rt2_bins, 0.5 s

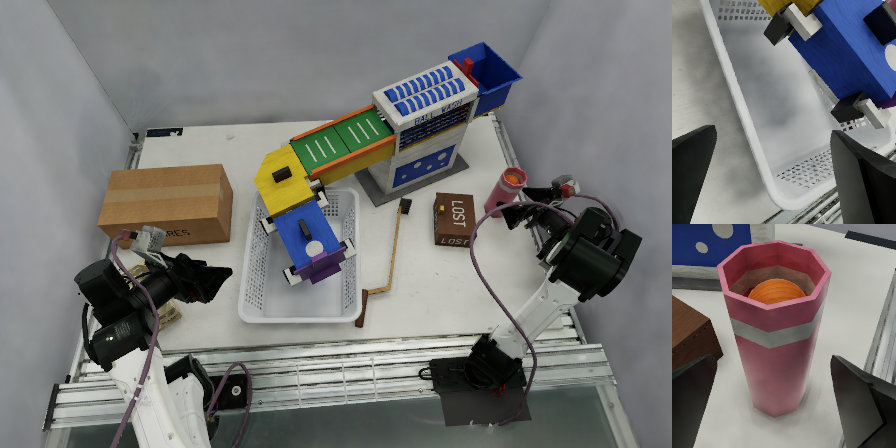R 396 -475 97, 90 43 -1, 43 -90 1, 83. L 203 242 213, 75 -61 -26, -45 -76 48, 83. Camera -141 10 932, 51 -3 -86, -7 -100 -1

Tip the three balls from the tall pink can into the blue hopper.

0 141 134 108 128 128 126 0 128 128 128 128 128 128 0
